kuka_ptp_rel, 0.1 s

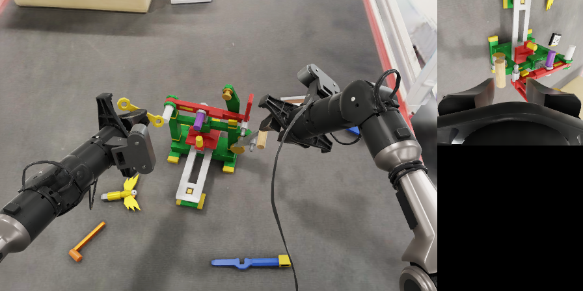R joints 10 108 -101 27 64 19, 439 -129 228, 31 51 -80, 15 81 57, 41. L joints -17 91 -60 57 -10 18, 447 129 254, 86 -40 -32, 40 13 91, 14. Camera 22 -23 795, 56 0 -83, 1 -100 0

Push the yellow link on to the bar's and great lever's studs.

L: PTP_REL {A1 -1.07, A2 1.51, A3 -0.42, A4 -1.58, A5 -1.25, A6 4.63}
L: GRIP(0.0)
